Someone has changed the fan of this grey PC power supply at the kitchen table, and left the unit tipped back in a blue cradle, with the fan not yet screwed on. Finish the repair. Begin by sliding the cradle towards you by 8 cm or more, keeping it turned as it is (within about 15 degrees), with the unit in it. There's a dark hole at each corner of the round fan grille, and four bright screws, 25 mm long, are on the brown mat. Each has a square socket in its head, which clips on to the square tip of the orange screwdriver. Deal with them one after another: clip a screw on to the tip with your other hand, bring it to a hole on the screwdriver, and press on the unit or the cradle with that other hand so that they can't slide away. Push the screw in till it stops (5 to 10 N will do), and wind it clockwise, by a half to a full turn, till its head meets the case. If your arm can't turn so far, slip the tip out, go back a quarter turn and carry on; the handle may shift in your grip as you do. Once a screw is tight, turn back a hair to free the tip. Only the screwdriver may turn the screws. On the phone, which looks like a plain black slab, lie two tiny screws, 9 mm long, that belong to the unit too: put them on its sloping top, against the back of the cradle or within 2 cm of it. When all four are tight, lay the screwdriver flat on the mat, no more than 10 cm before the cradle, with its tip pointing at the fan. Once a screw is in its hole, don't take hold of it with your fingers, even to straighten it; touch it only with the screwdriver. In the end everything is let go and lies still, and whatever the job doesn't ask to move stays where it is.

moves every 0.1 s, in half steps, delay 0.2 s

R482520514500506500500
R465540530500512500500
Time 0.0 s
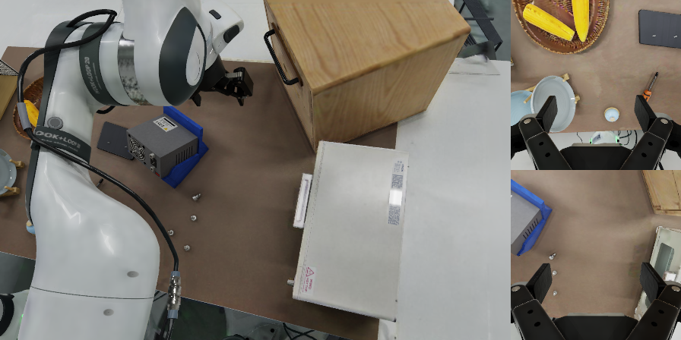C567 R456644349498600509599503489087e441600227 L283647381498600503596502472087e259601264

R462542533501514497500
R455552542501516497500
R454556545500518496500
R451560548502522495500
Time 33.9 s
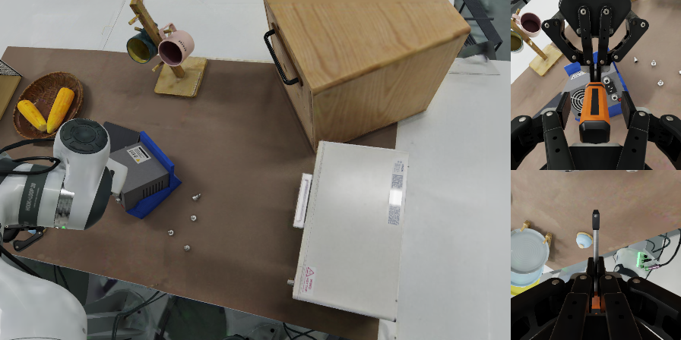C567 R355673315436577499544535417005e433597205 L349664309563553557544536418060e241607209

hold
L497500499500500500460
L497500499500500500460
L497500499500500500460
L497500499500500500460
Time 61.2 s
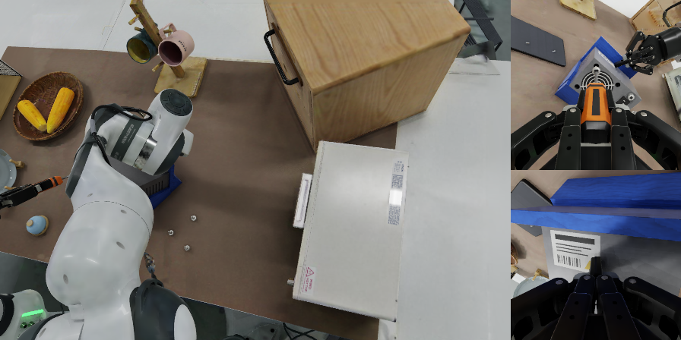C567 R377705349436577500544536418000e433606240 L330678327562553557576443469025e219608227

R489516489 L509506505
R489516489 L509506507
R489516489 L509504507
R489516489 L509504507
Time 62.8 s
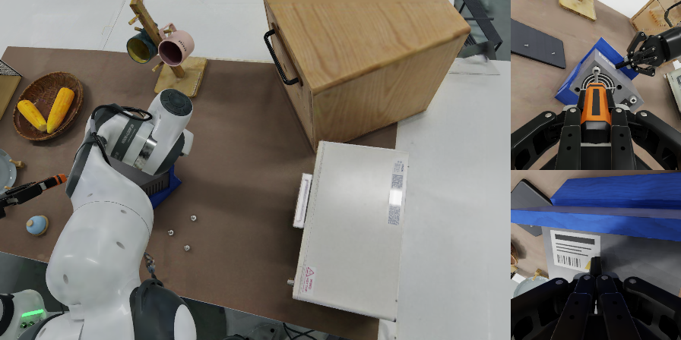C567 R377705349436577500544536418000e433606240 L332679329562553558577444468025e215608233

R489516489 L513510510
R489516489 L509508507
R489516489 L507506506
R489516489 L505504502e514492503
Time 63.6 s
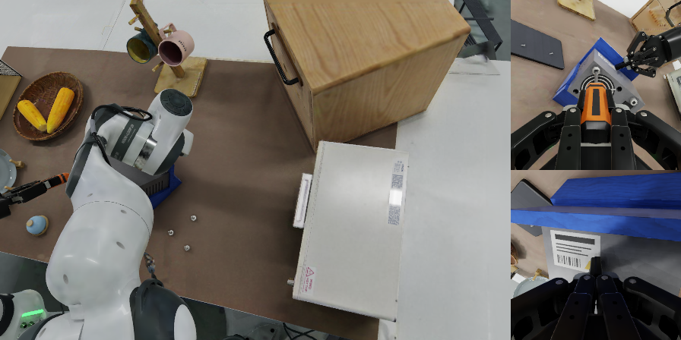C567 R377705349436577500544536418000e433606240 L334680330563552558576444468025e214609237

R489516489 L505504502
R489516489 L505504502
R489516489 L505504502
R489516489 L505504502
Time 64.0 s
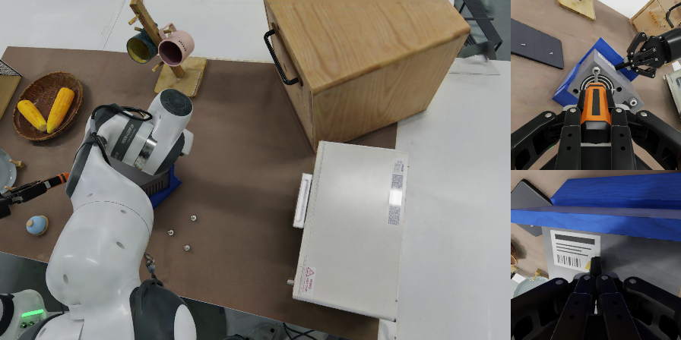C567 R377705349436577500544536418000e433606240 L334680330563552558576443469025e214608237

R489516489 L505504502
R489516489 L505504502
R489516489 L505504502522518521490
R489516489 L505504502546538544490
R489516489 L505502502564554560490
R489516489 L503502503570560571490
R489516489 L504502505573564574490
R489516489 L502502506574566575490e550478490
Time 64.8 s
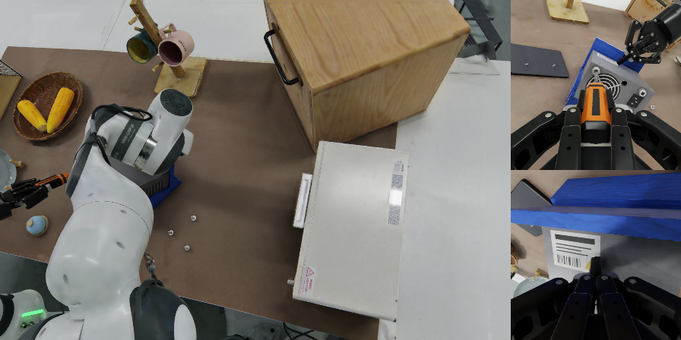C567 R377705349436577500544536418000e433606240 L334681330563551559576474441025e217607237

R489516489 L502502506574566575490
R489516489 L502502504575566577490
R489516489 L502502504577564577490
R489516489 L502502504577564577490e532488493
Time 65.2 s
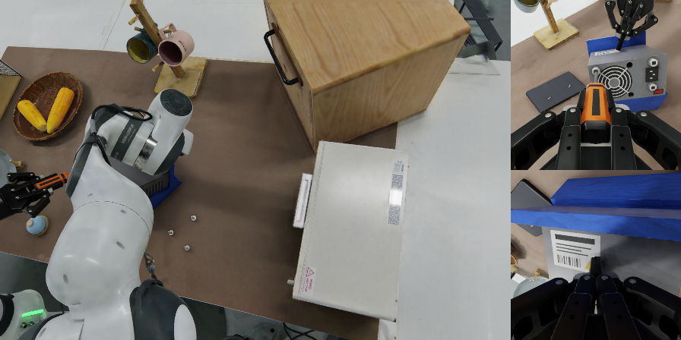C567 R377705349436577500544536418000e433606240 L334680330563551558553526419025e222605235

R489516489 L500502504581568581490
R489516489 L500502506587574585490
R489516489 L499502507590576588490
R489516489 L499502507591576590490
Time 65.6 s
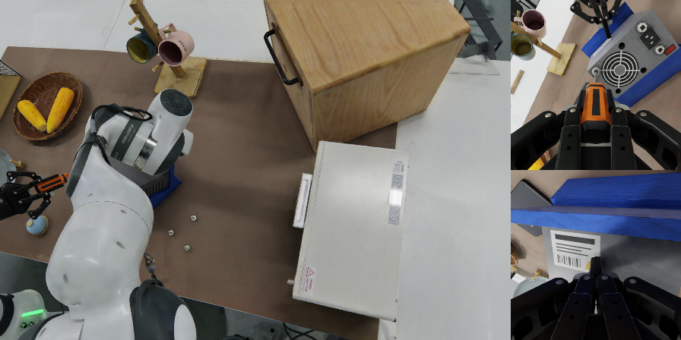C567 R377705349436577500544536418000e433606240 L335681329563551558506571430025e225604234

R489516489 L499502507593576589490
R489516489 L499500507594578591490
R489516489 L499500507594578591490
R489516489 L499500507596578590490
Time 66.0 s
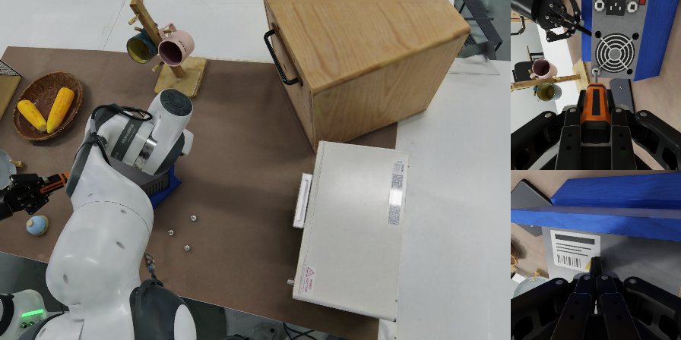C567 R377705349436577500544536418000e433606240 L335681329563552557452585476025e227603233

R489516489 L499498507596578590490
R489516489 L499498507596580590490
R489516489 L499498507596580592490
R489516489 L500498506598580592490
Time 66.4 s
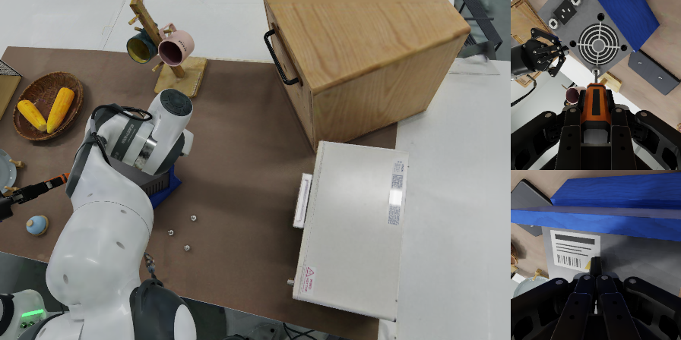C567 R377705349436577500544536418000e433606240 L335681329563552557423553536025e228603233

R489516489 L500496506597580590490
R489516489 L500496506597580590490
R489516489 L500496506597580590490
R489516489 L502496504597580590490
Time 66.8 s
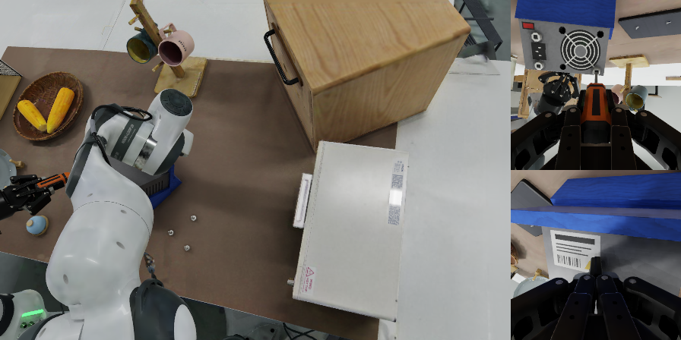C567 R377705349436577500544536418000e433606240 L334682330563553557437492577025e229603233

R489516489 L502496504570556564490
R489516489 L502496504544534538490
R489516489 L503496503524516521490
R489516489 L503496501513510512490
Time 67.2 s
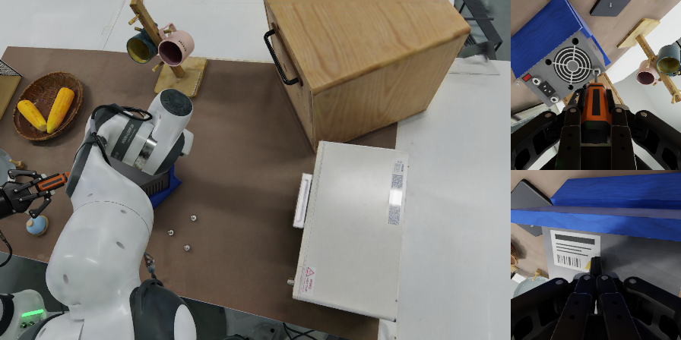C567 R377705349436577500544536418000e433606240 L334682330562553557472447580025e229603233

R489516489 L503496501509506507490
R489516489 L503496501509504505490
R489516489 L503496501506502504490
R489516489 L503496501
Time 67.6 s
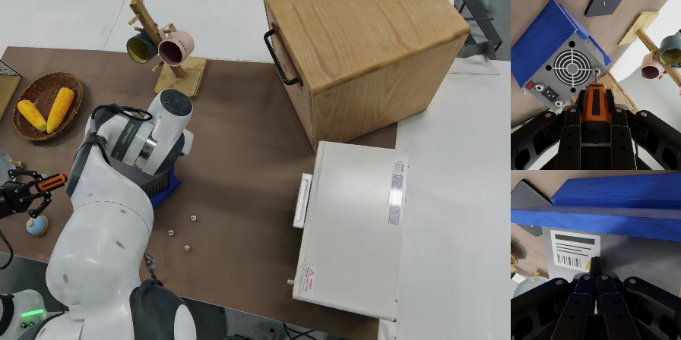C567 R377705349436577500544536418000e433606240 L334681330562553557478442579025e229603232

R489516489 L501496502
R489516489 L501496502
R489516489
R489516489
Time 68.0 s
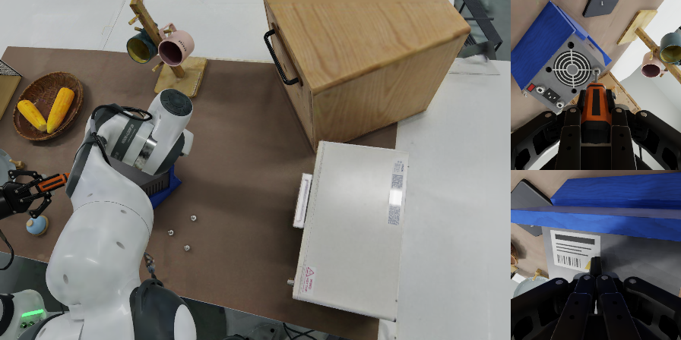C567 R377705349436577500544536418000e433606240 L334681330562554558479440578025e230603232

R489516489
R489516489 L501498502527522524490
R489516489 L501498502555548551490
R489516489 L501498502576566570490
R489516489 L501498502587574579490
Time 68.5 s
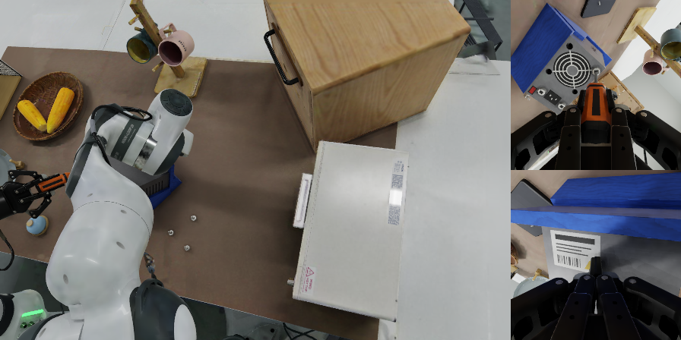C567 R377705349436577500544536418000e433606240 L335681330562554558492431572025e230603232

R489516489 L501498502591578584490
R489516489 L500500500593580585490
R489516489 L500500500593582585490
R489516489 L500500500594582587490
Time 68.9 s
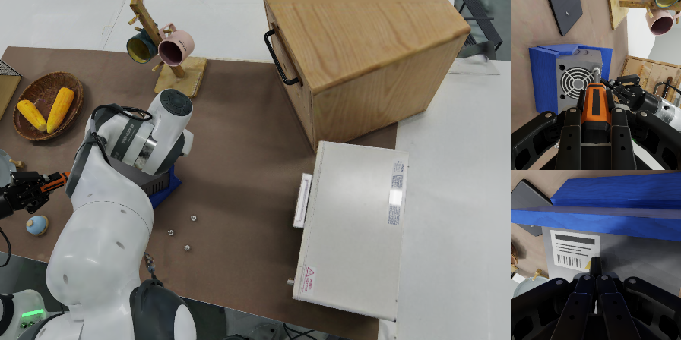C567 R377705349436577500544536418000e433606240 L335681330561553558546416528025e230603232

R489516489 L500500500568560561490
R489516489 L501500497545540540490
R489516489 L501500497523522519490
R489516489 L501502497513512510490
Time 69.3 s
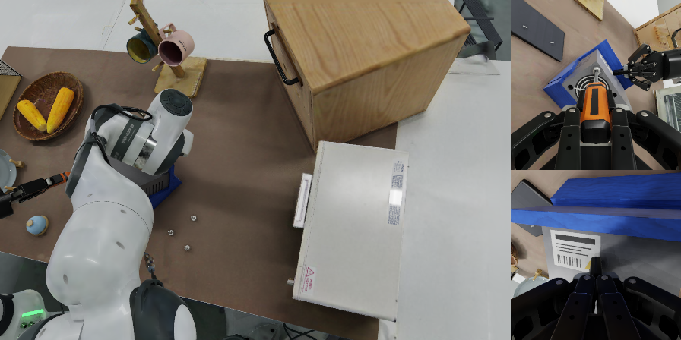C567 R377705349436577500544536418000e433606240 L335681331561553558574435482026e229603233

R488516487 L500502496507508506490
R488516487 L500502496505506502490
R488516487 L500502496
R488516487 L500502494
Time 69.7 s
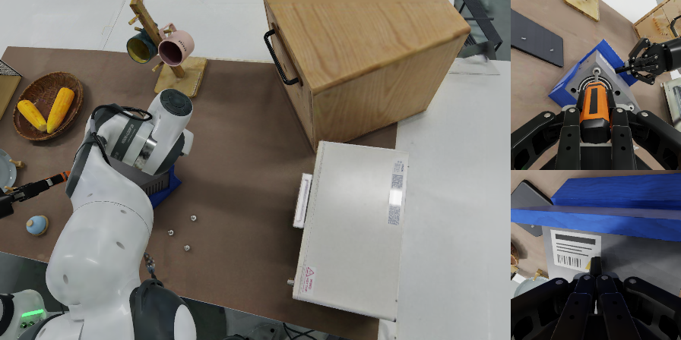C567 R377705349436577500544537418000e433606240 L335681331561553558575439476027e229603233

R488516487 L500502494
R488516487 L500502494
R488516487 L500502494
R488516487 L500502494
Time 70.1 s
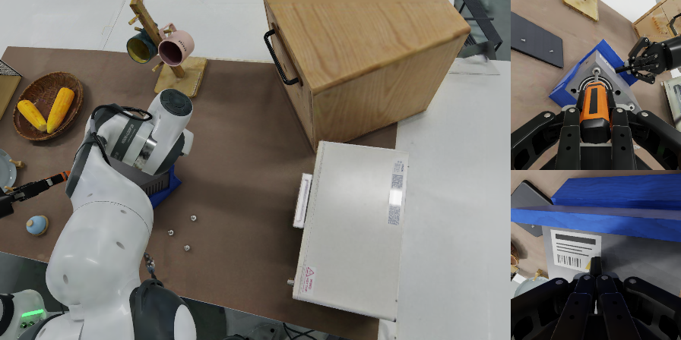C567 R377705349436577500544537418000e433606240 L335681331562553558575439475027e228603233

R488516487 L500502494
R488516487 L500502494
R488516487 L500502494
R488516487 L500502494
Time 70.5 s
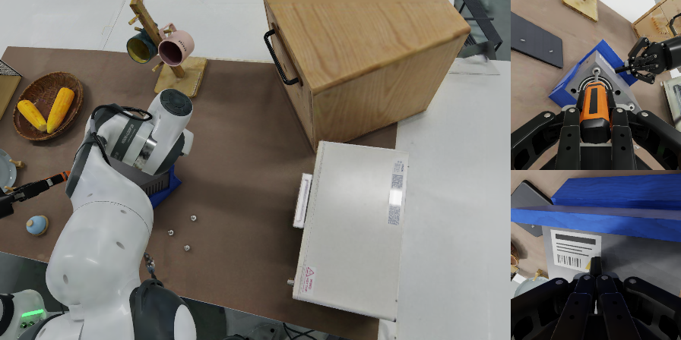C567 R377705349436577500544537418000e433606240 L335681331562552559575439475027e228603233

R488516487 L500500494505506507490
R488516487 L500500494510512513490
R488516487 L500500494509512511490
R488516487 L500500496506508508490
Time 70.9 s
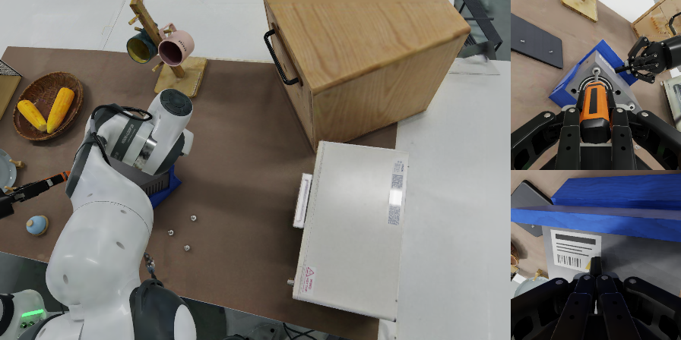C567 R377705349436577500544537418000e433606240 L335681331562552559576441472027e228603234

R488516487 L500500496502506506490
R488516487 L500500496502504506490
R488516487 L500500496502504504490
R488516487 L500500496
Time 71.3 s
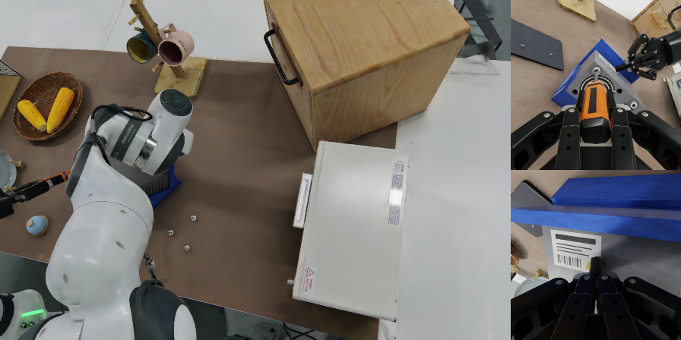C567 R377705349436577500544537418000e433606240 L335681331562552558576443469027e227603234

R488516487 L500500496
R488516487 L500500496
R488516487 L500500496
R488516487 L500500496
R488516487 L500500496
R488516487 L500500496
R488516487 L500500496
R492516490 L500500496481486486490
R494518492 L500500496463470468490
R498516494 L500500496463470468490
R501516497 L498500496469474472490
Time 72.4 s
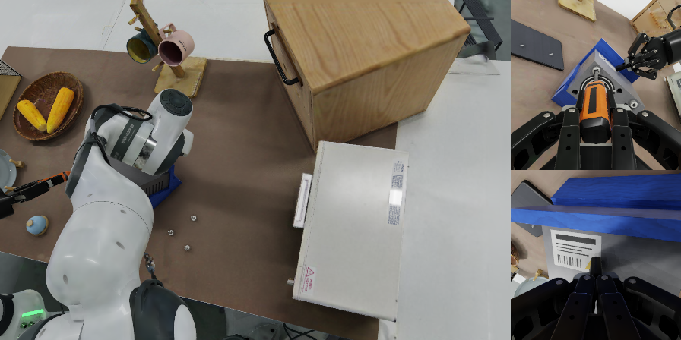C567 R377705349436577500544537418000e433606240 L335681331562552558576441472027e227603234

R501516497 L495498493473478476490
R501516497 L494496492476480478490
R501516497 L491494489476480478490
R501516497 L488492487475478476490
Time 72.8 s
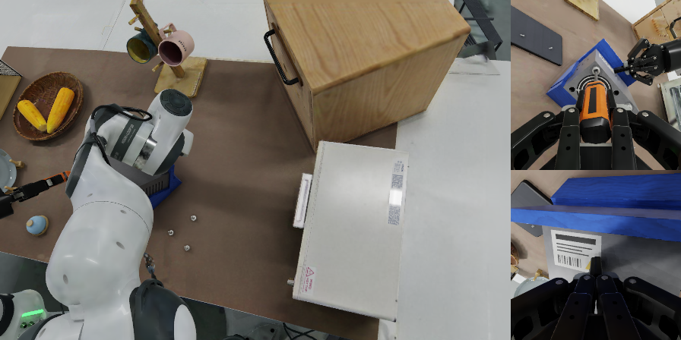C567 R377705349436577500544537418000e433606240 L335681331562553558574435480027e227603234

R501516497 L485490485472478475490
R501516497 L483488485472476475490
R502516499 L481486486472476475490
R502514499 L480486489475476476490
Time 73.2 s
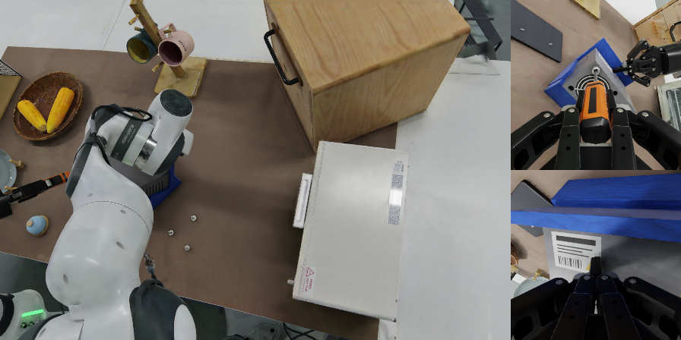C567 R377705349436577500544537418000e433606240 L334681329563553557572432485027e226604233

R500514500 L480486489482482482490
R500514500 L482486488488486487490
R500514500 L480488489492488490490
R502514499 L474494495493486492490
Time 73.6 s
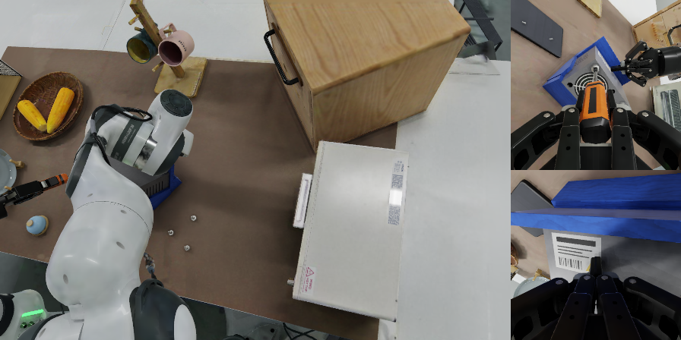C567 R377705349436577500544537418000e433606240 L334678327564553556570430487027e225604231

R513494505 L475488493484478487490
R524474512 L479476485476470484490
R531468507504490500531 L487460473469464476490
R536462503513480501531 L495446467464460471490
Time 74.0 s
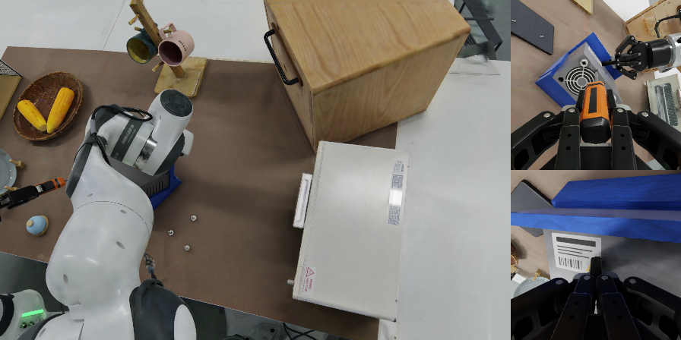C567 R378705349436577500544536418000e433606240 L335674323565552555569429486027e225606226

R532462500515480500530 L493452479467460472490
R534462493520474501516 L496448480464460471490
R534462484524470501500 L498448479462458470490
R534464482522472500500 L497456486464460471490
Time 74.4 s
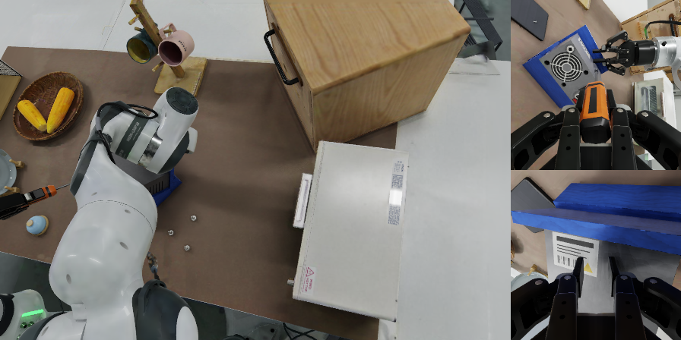C567 R380704349435576499550542424031e434605240 L338665314565552555564423498027e229608214

R537464474524472501500 L500450485464458471490
R539464469526470500500 L501448482462458470490
R537466470523474499500 L500454489464460471490
R538464465526470500500 L501452491464460471490
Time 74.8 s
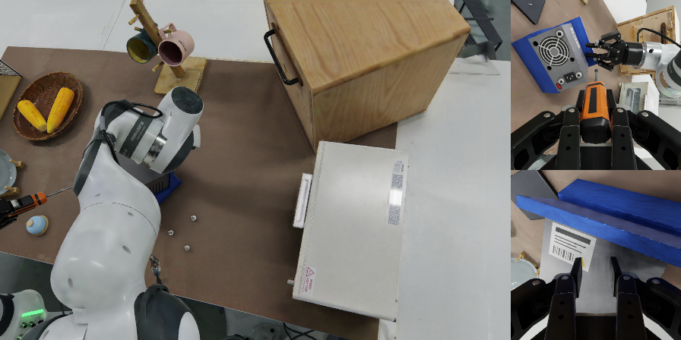C567 R383703347435576499560551439031e435605239 L340656306565552555556418512027e235611205

R540464462530466500500 L503454492464458471490
R543464458535462501500 L500468504441440451490
R546464455536460503500 L497484519418420428490
R546464453538460504500 L488502529400406414490
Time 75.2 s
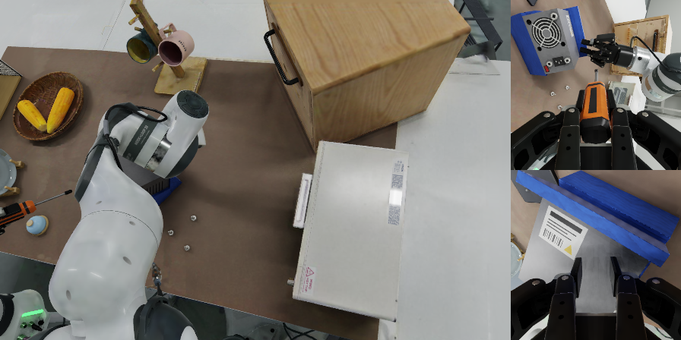C567 R387702343435576498569558457031e436603235 L343648300565552556545415527027e240614198

R545464456538460504500 L482512535390400407490e528490506
R541466457538460504500 L480514536385398405490
R537466459538460504500 L484514535381394400490
R535468460539462506500 L488514533377392395490
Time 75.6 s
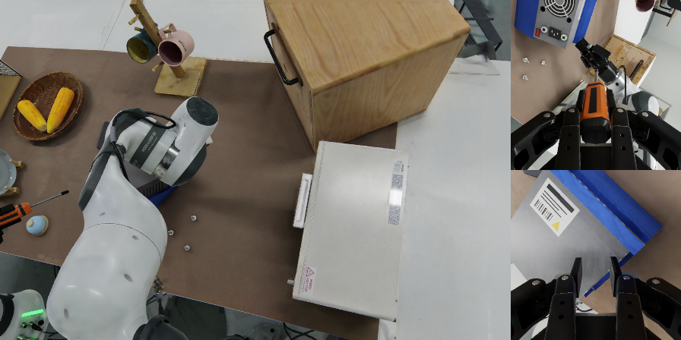C567 R392702337435576498575564485031e437601230 L343647299564551557497428569027e241615196

R535470460539462506500 L491514532373390392490
R535474460539462506500 L492516529370388389490
R535474460539460506500 L492516529366386384490
R535478460539460506500 L494516528363384381490
